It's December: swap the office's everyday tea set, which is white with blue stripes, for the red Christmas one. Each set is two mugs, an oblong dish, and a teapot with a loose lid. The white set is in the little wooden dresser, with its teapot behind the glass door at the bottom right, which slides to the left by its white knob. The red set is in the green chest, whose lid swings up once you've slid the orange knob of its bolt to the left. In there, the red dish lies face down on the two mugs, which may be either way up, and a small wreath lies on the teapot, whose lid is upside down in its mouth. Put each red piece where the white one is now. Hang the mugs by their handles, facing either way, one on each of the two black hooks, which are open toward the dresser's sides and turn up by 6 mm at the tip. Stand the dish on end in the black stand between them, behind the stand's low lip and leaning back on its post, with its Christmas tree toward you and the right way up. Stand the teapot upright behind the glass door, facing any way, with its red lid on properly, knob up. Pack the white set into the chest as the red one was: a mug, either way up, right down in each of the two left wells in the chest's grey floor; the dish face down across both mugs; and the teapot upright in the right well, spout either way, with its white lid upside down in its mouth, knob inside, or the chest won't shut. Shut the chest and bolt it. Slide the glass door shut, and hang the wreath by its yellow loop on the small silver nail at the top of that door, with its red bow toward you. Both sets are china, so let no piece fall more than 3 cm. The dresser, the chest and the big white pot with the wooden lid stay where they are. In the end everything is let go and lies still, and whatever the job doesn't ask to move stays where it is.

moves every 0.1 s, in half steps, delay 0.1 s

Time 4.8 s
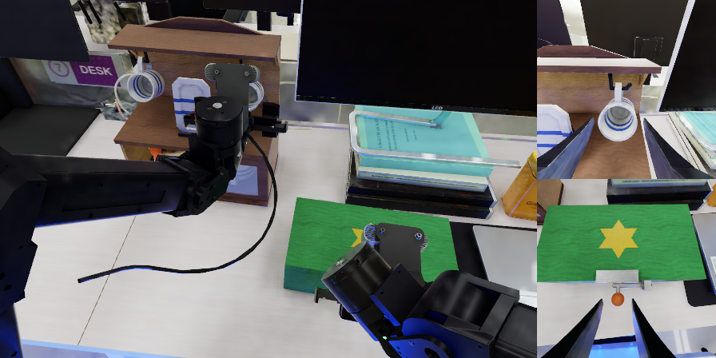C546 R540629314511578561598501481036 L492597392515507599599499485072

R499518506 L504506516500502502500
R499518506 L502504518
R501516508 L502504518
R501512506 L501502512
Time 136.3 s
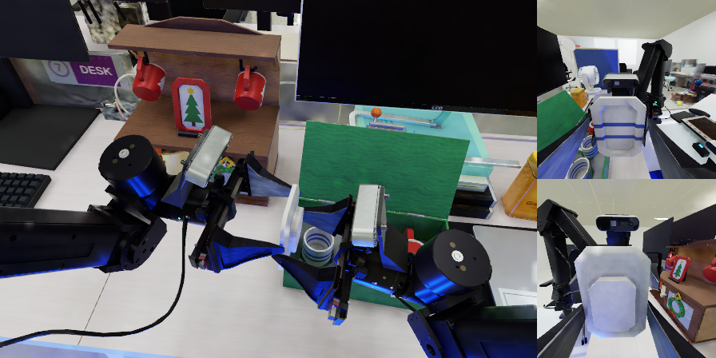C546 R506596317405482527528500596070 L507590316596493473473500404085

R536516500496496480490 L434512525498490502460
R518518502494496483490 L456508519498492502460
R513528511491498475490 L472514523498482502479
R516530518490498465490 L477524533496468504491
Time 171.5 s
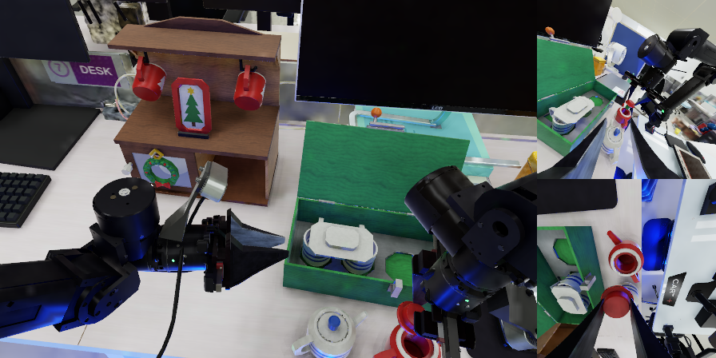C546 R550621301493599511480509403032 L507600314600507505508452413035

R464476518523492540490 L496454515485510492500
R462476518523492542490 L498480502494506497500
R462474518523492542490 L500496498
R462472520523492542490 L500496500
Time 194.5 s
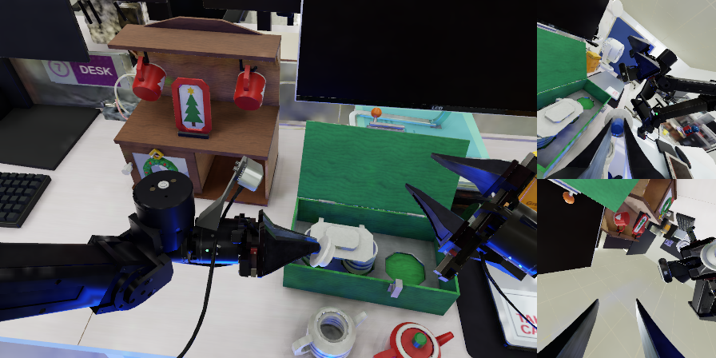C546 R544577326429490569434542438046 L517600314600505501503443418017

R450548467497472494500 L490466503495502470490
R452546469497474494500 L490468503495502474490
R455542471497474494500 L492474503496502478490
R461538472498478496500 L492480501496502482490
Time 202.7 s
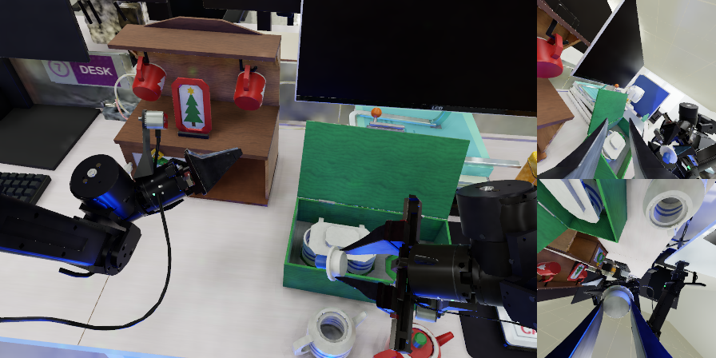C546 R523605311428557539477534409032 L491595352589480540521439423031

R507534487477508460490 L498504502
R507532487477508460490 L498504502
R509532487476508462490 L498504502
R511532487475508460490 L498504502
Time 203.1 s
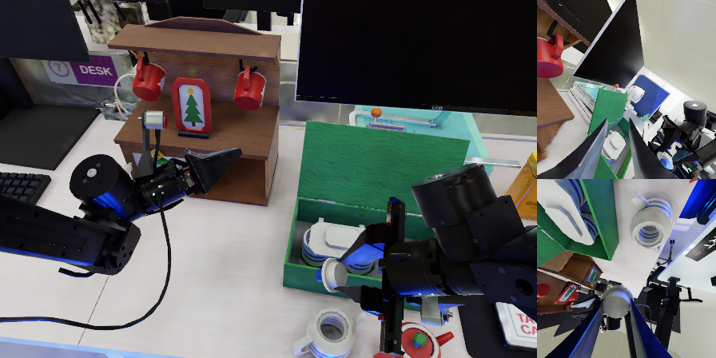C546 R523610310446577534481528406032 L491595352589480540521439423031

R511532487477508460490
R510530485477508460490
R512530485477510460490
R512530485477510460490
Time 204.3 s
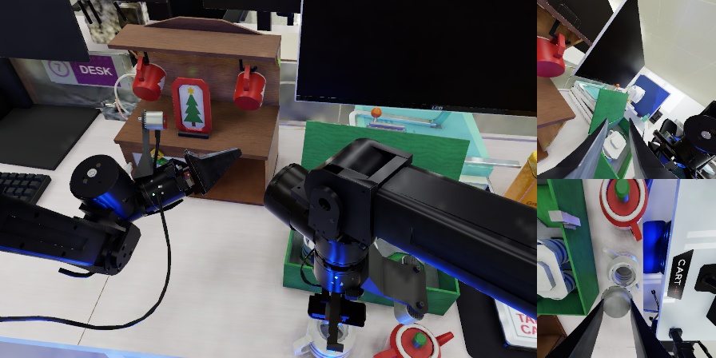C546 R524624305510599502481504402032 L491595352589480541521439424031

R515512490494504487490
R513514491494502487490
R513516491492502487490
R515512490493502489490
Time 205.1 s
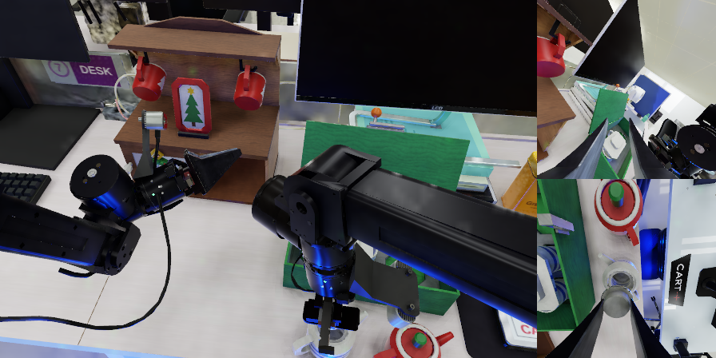C546 R524628305517599498479502402032 L491595352589480541521439424031

R513500492497500492490
R511500493497500494490
R506500495
R504502498
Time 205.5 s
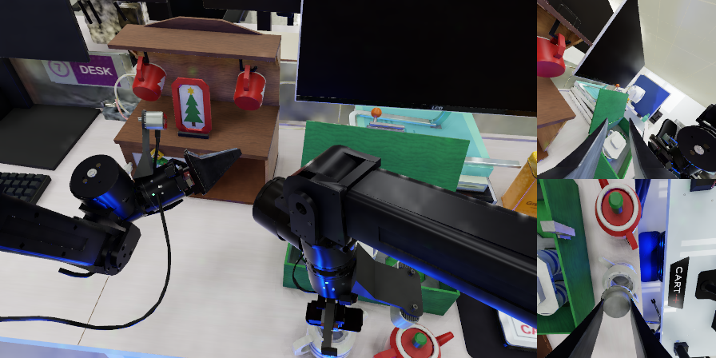C546 R526627304519598497479502402032 L491595352589480541521439424031

hold
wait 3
R500508500500500502490
R500518502498500504490
R498524504
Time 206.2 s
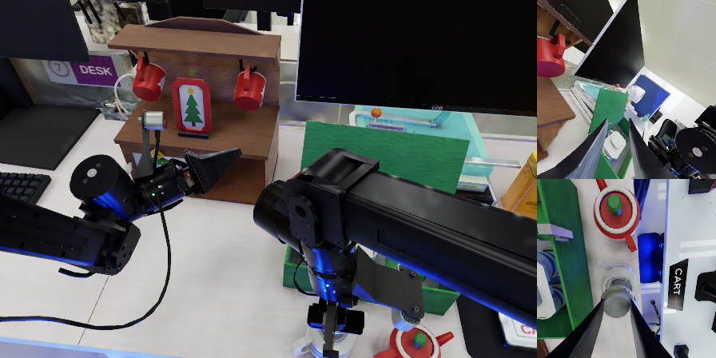C546 R526629304520598497479501402032 L491595352589480541521439424031

R496524502
R494516503
R494514503
R494514501
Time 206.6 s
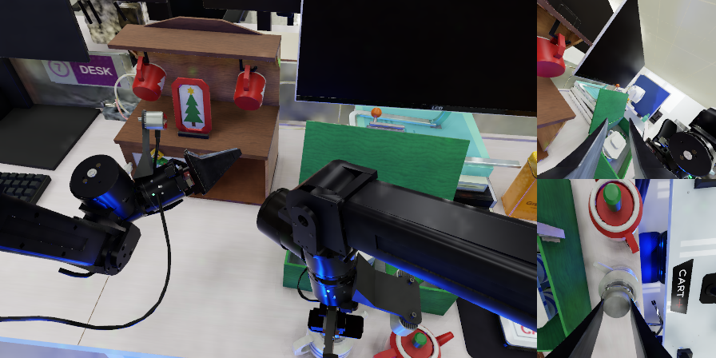C546 R527633304520598497479501402032 L491595352589480541521439424031

R496516500
R494514501
R494512501
R494510501
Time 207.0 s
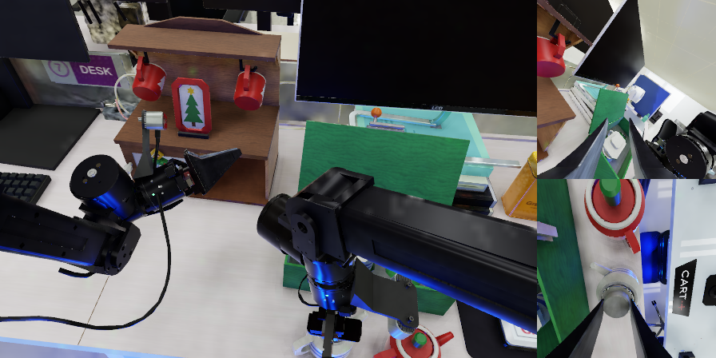C546 R527635304519598497479501402032 L491595352589480541521439424031

R496508500
R496508500
R496506500
R498504500
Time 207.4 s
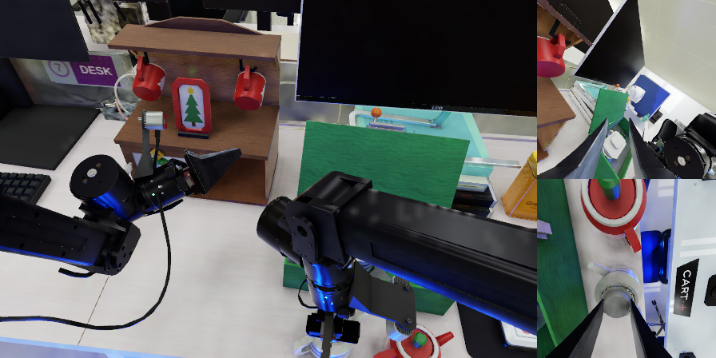C546 R526637304519598497479501402032 L491595352589480541521439424031

hold
hold
R498500500500500502514
R498500500500500502509
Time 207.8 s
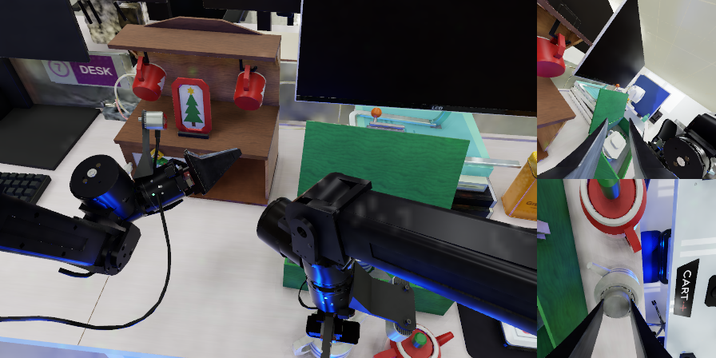C546 R526637304519598497479501402033 L491595352589480541521439424031

R498500500500500502505
hold
hold
hold
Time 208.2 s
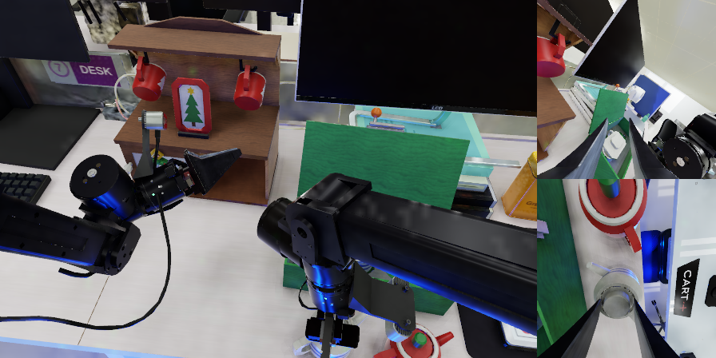C546 R526637304518598497479501402041 L491595352589480541521439424031

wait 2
R500480500
R500462500
R502464500499506494540
R504478498497510488540
R506498495494512487529
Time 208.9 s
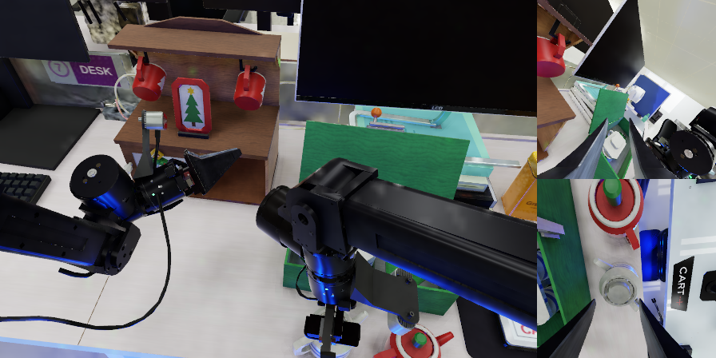C546 R526632304519598496477501403064 L491595352589480541521439424031

R506510497496514486510
R504512500499510488500
R502506500499506492500
hold
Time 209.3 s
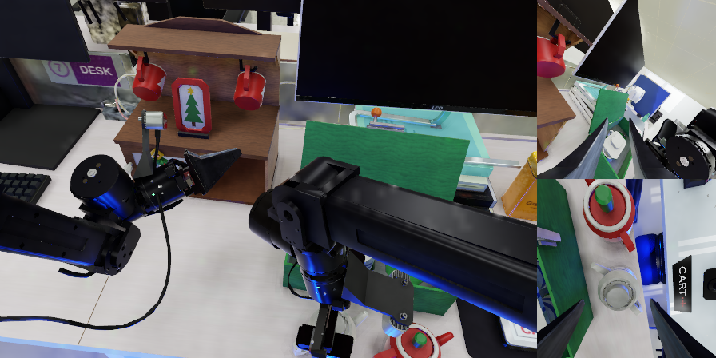C546 R526633304524597492471500404083 L491595352589480541521439424031

hold
hold
hold
hold
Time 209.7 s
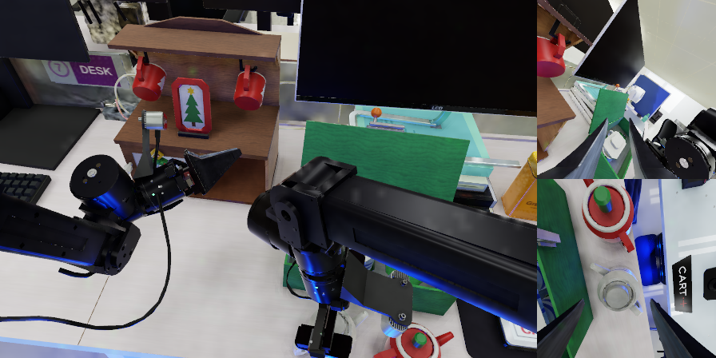C546 R526633304525596492470500405083 L491595352589480541521439424031

hold
hold
hold
R500518502
R500534502
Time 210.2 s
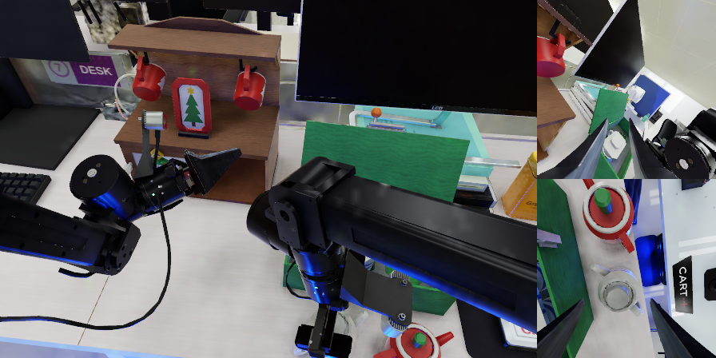C546 R527633304526596492470500405083 L491595352589480541521439424031

R498540502
R498524502
R498518502
R498518502
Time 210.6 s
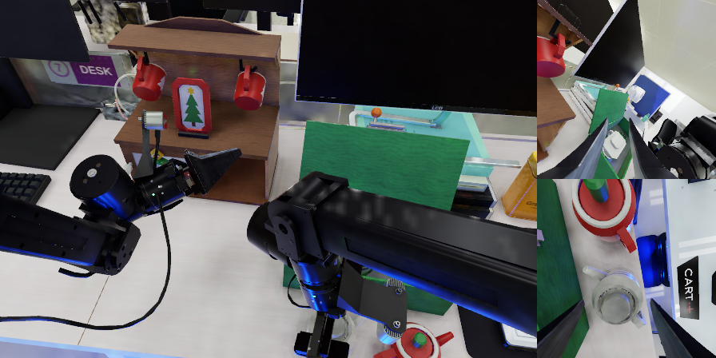C546 R527639304526596492470500405083 L491595352589480541521439424031

R498520502
R500520502
R500518502
R500518502
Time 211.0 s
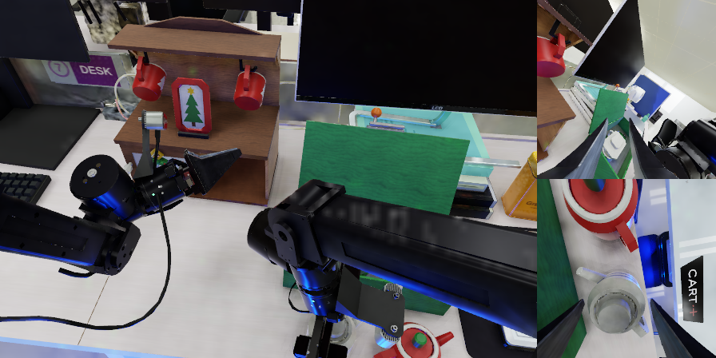C546 R526642304526596492470500405083 L491595352589480541521439424031

R500518502
R500512502
R500506502
hold
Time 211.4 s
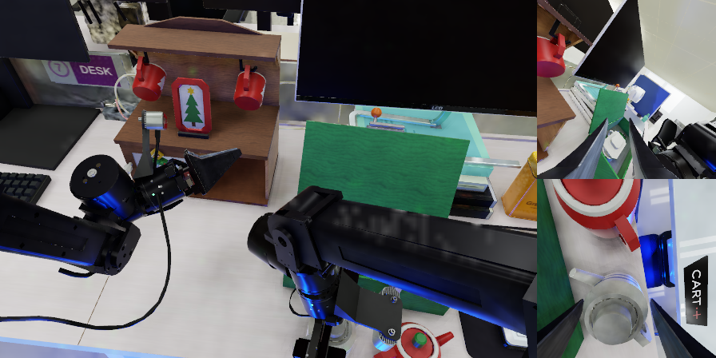C546 R526644304526596492470500405083 L491595352589480541521439424031

hold
R500502500500500500478
R500500500500500500478
R500500500500500500488
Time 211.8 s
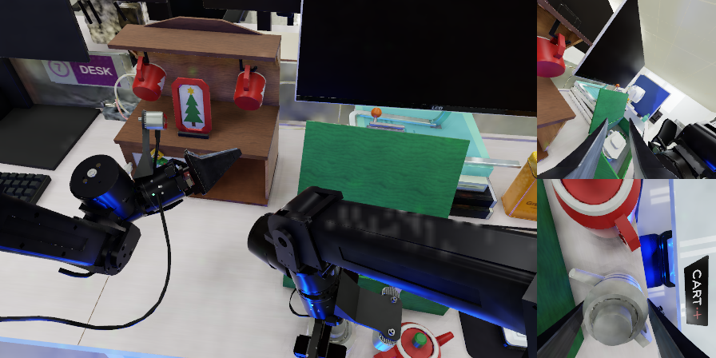C546 R526644304526596492470500405073 L491595352589480541521439424031

R500500500500500500491
R500500500500500500491
R500500500500500500491
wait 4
R500470500
R502440500
R502446498
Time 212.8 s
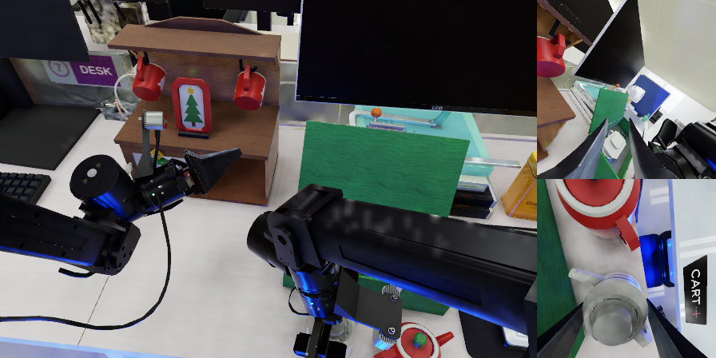C546 R526642304526596492470500405072 L491595352589480541521439424031

R510440499500496500490 L514514480505502506500
R512432503500494498490 L528528463509504513500
R512434503500494500490 L528524463509502513500
R525442511500484498490 L528524461511500513500
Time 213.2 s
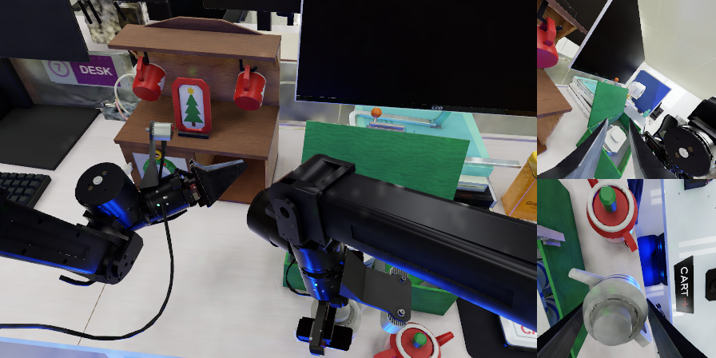C546 R527631305526596493471501404072 L494599348591484538522441422031

R536446518500476498490 L532532458513500513500
R541440528502470498490 L537538450516502516500
R530456519502478498490 L525522467513500511500
R528458517500478498490 L523522469513500511500
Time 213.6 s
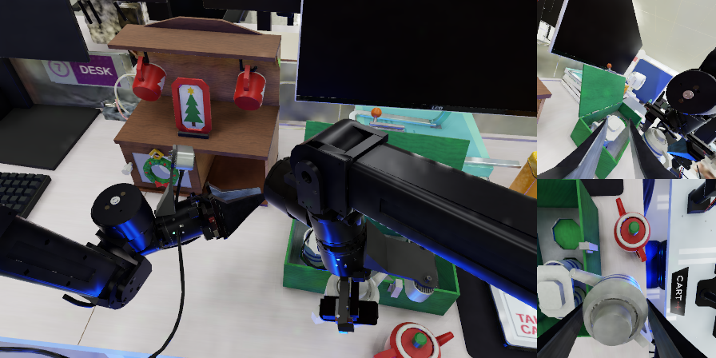C546 R532622309527596496483501401072 L500605339593489534524449418031

R530452519498474500490 L528528461513498513500
R539444528500470500490 L538534447516502516500
R532460519502478498490 L525522467511500511500
R530468517502478498490 L523524469511500511500
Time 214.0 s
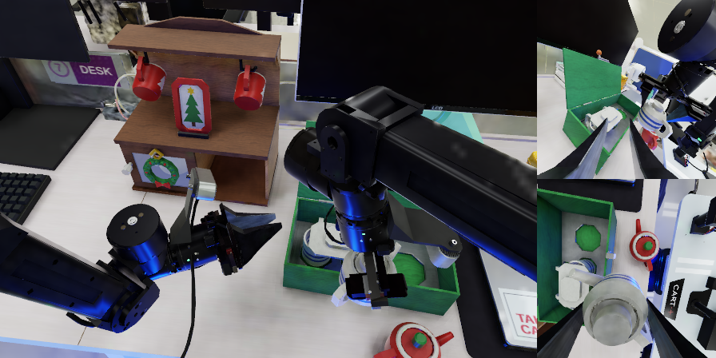C546 R538615314527596500497500400072 L506611330595494532526457414031

R530470521500474500490 L530530460513500513500
R540464530502470500490 L538538447514502517500
R530472521504478498490 L525526469509500513500
R528482519502476498490 L523528471511498513500
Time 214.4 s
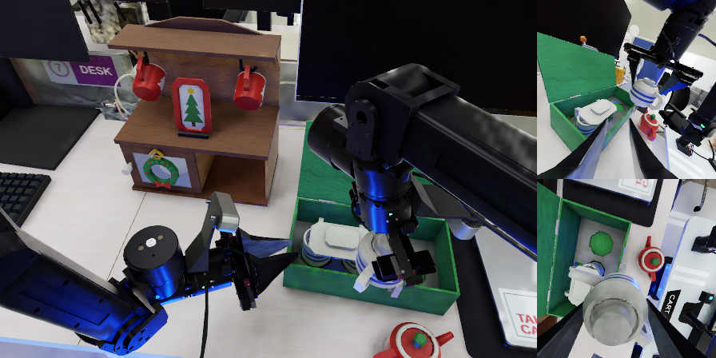C546 R543611318527596503511500401072 L511617322596500529527465410031

R529488523502472500490 L530534460514500515500
R538490532504470500490 L538540445514502517500
R527492523504478500490 L523526467509500511500
R525502523504478500490 L523528469509500511500
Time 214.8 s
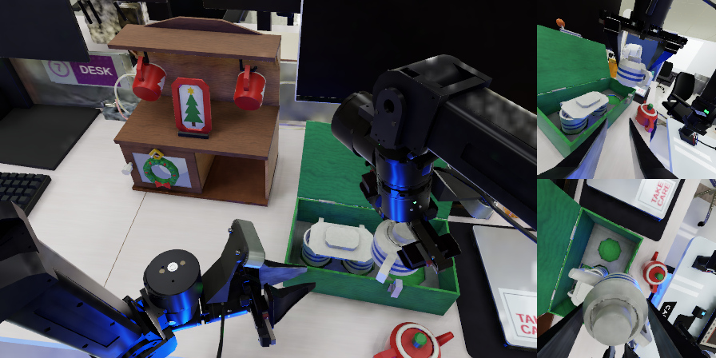C546 R549610322526596506525500403072 L517623314596506528528474408031

R529510527504474500490 L530534460512500515500
R536516536504470500490 L538540447514502517500
R523506528504478500490 L523528469511500511500
R523510528506476499490 L523526471511500511500
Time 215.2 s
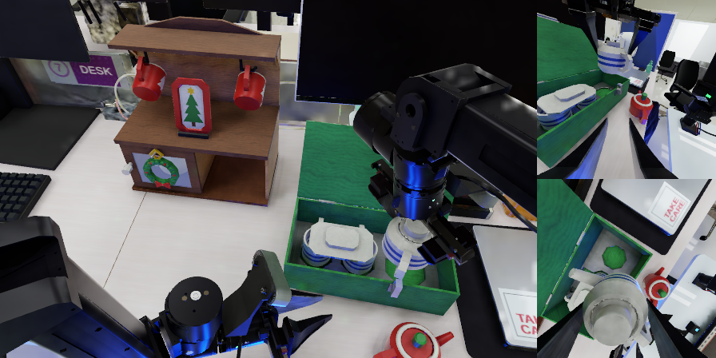C546 R555614326525596509539499408072 L523629305596513526528482406031

R525518527504474500490 L528526465513500513500
R530520531504476500490 L531530456511502513500
R523514530506478501490 L525528467509500513500
R510504519506486501490 L512516485507498507500
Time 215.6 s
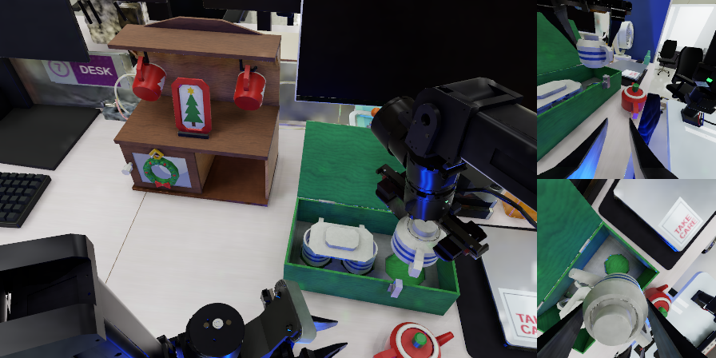C546 R560619330524596512551498414072 L528634298595518525527491404031

R506500517506488501490 L511512489507498505500
R506500515504488502490 L513514487507500505500
R510502517504488502490 L514512484507500505500
R508502515504490502490 L511510487505500506500
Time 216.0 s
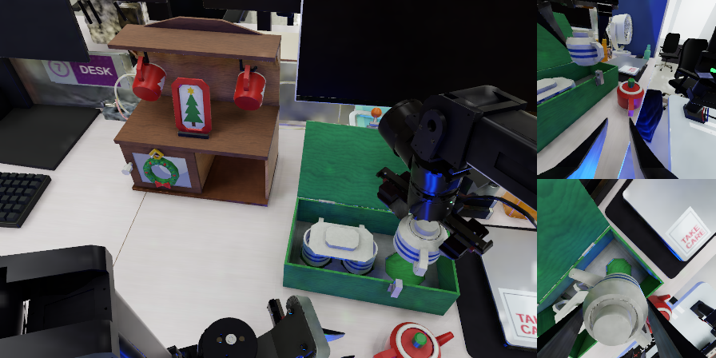C546 R562621332523596514557498418072 L530637295594521526527496404031

R506502513504492502490 L509510491
R503500512504492502490 L507510491502500504500
R504500514506492501490 L507510489504500504500
R504500514506492501490 L509508489
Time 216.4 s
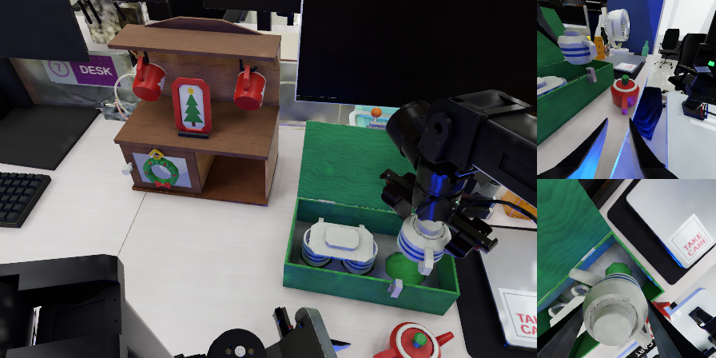C546 R564622334522596514561498420072 L532639292594523526527498404031

R503496512506494503490 L507506493502500504500
R501492510504496504490 L504500498
R499490508
R495490507
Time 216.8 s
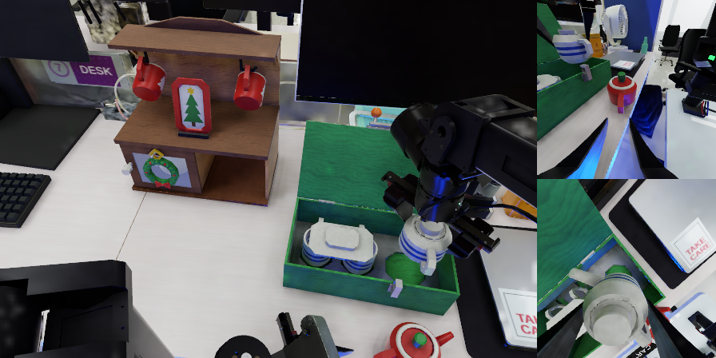C546 R565624334521597515563498422072 L532641291594525525526499404031

R497490506 L500496502
R497490506 L500496502
R497490506
R497492506
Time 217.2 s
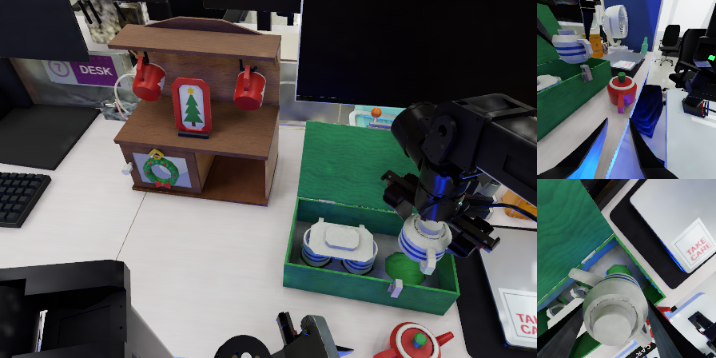C546 R565623335521597516563499422072 L532640291594525526526500404031

R498496502
hold
hold
hold
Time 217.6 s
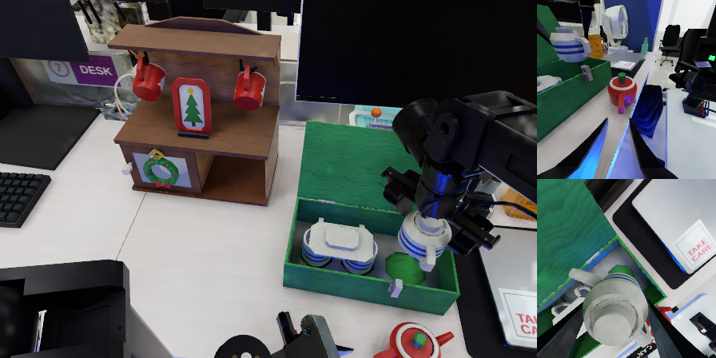C546 R564622335520596517563501422072 L532640291594524526527500404031

hold
R500528500 L525506505
R500552502500502498490 L549512511
R498562504 L556520512
R499556508 L545522511
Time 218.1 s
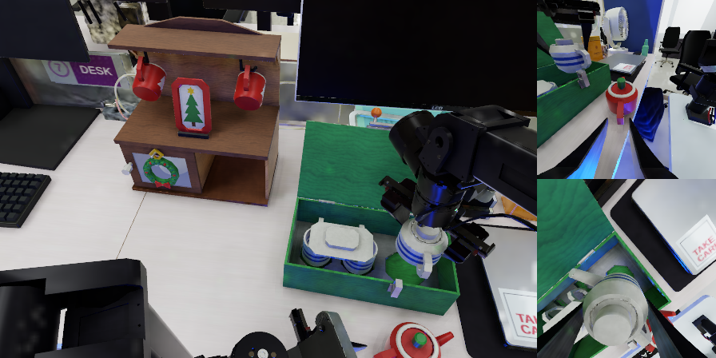C546 R564628335520596517563500423072 L539640293594523526527500404031

R501546506 L533518508
R502538504 L517512504
R502532504 L504508502
R502528504 L500506500
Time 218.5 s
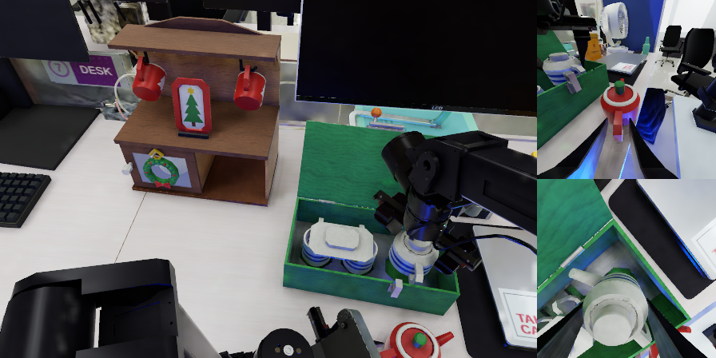C546 R564636335520596517564501423072 L544642294594524526527500404031

R504524502 L500506500
R504522502 L500506500
R504516502
R504516502
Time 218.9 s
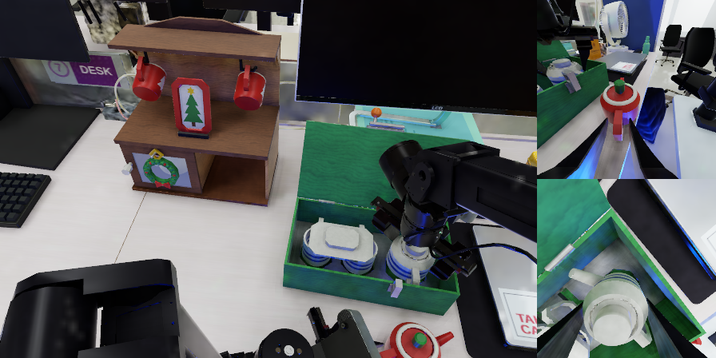C546 R564639336520596518564501423072 L544643294594524526527500404031

R504518500
R504520500
R504514500
R504508500
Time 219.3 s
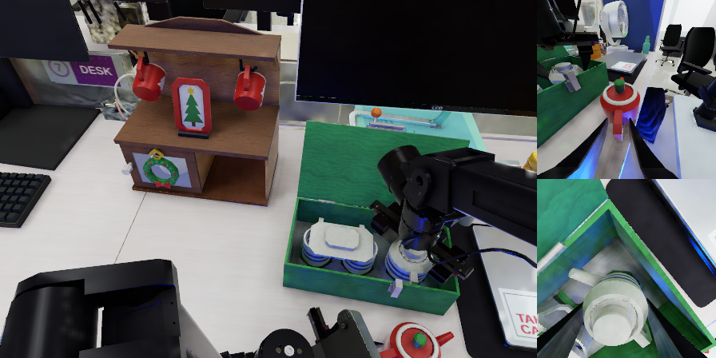C546 R564642336520596518564501423072 L544643294593524526527500404031

R504506500
R504506500
R504506500
R504506500
R504504500
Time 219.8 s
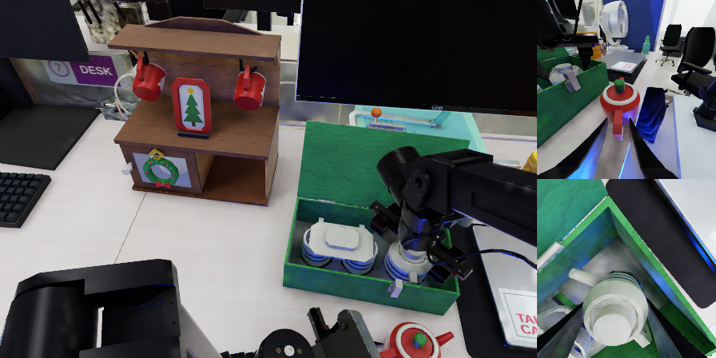C546 R564642336520596517563501423072 L544643294593524526527500404031

R504502500
hold
R502500500500500500514 L500500500500500500474
R502500500500500500510 L500500500500498500474
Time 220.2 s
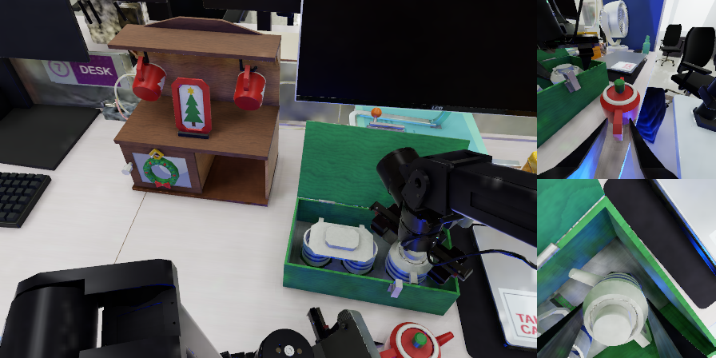C546 R564643336521596517563500422073 L544643294593524526527500404026

R500500500500500500506 L500500500500498500486
L500500500500500500495
L500500500500500500495
L500500500500500500495
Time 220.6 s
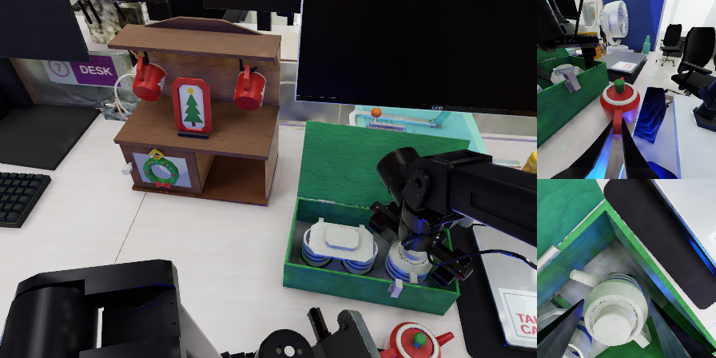C546 R564643336521596518563500422082 L544643294593524526527500404011

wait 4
R500474498 L500478500
R500446498 L498454498
R498424502502498500460 L487428495500494498490
R496420504502496498460 L483406492501490494490
R488430519509486493468 L473390493501484492490
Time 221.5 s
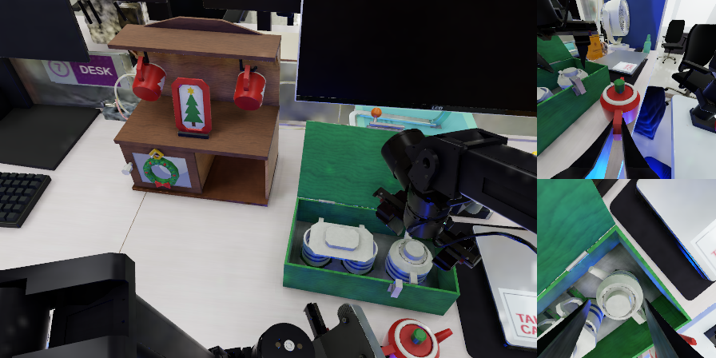C546 R564633337521596518563501422058 L542637294592528528529500404011

R484436536515478488488 L463384490501482494490
R479438551521472486500 L445396508499474494490
R478438557522468483500 L430412526500466496490
R480446555522470483500 L426448544500460498490
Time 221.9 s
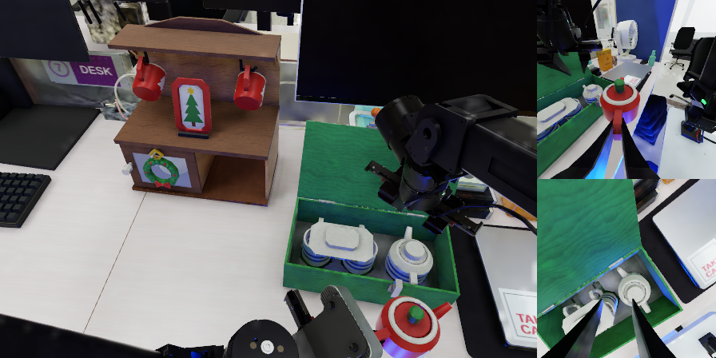C546 R560620344523592531573504432036 L534618293588526539540500408011

R482450552521474486500 L431472550500462498490
R487458544517478488500 L445486544500470496490
R485458542517478488500 L447482548499472494490
R483456544519478486500 L445480550501470492490
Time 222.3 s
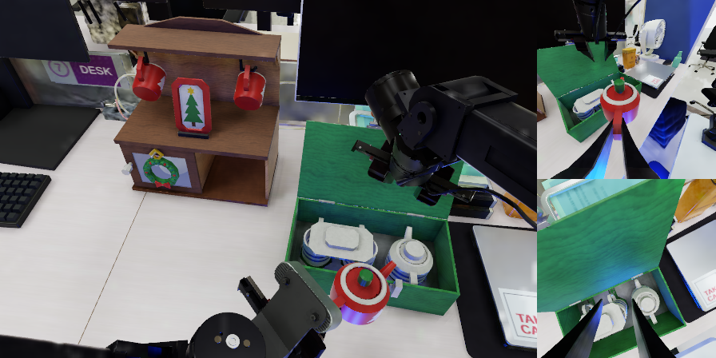C546 R557612352524586545583506445036 L522615301578528557559502419011

R483458544517480488500 L447480548501470492490
R483456544517478488500 L445482546501470494490
R483454546519478488500 L443482549501470494490
R483456542519480490500 L447484546501470494490
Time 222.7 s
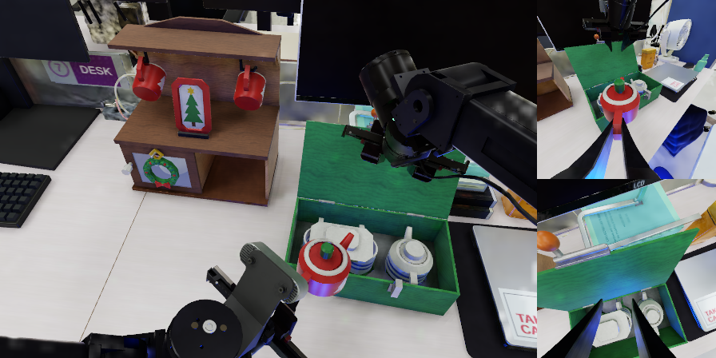C546 R553605359522580556590505457036 L512614309567528569572502430011

R481454544519478490500 L445484548501470492490
R481452546519478488500 L441484549503468492490
R481454544519480488500 L445482546503470494490
R484460538517482490500 L445484546503470494490
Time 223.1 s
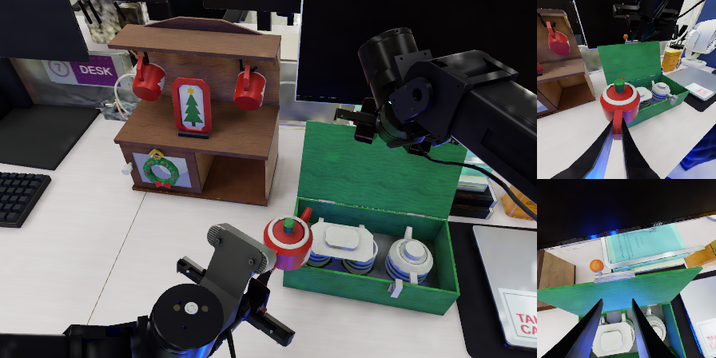C546 R550597367519572566595503470036 L501614318553527580583502445011

R486464536515482490500 L441488549501470494490
R486466534513484492500 L443490549503470494490
R490478523510490497500 L449502548503472494490
R495488513506496499500 L453514551503474494490
